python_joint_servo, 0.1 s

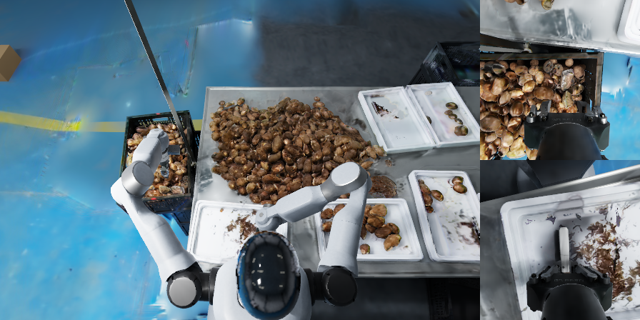R joints -150 -73 81 120 1 -22 -53, 258 -47 38, 1 0 -100, 22 97 0, 17. L joints 136 54 -49 -58 -50 6 58, 578 453 114, 1 9 -100, -100 -10 -2, 56. Camera -93 42 1402, 50 2 -86, 1 -100 -2
right.servo_j([-2.611, -1.282, 1.411, 2.100, 0.017, -0.387, -0.920])
right.gripper.move(0.017)
left.servo_j([2.380, 0.949, -0.854, -1.016, -0.872, 0.102, 1.009])
left.gripper.move(0.056)

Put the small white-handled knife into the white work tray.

right.servo_j([-2.623, -1.275, 1.414, 2.099, 0.011, -0.390, -0.925])
right.gripper.move(0.000)
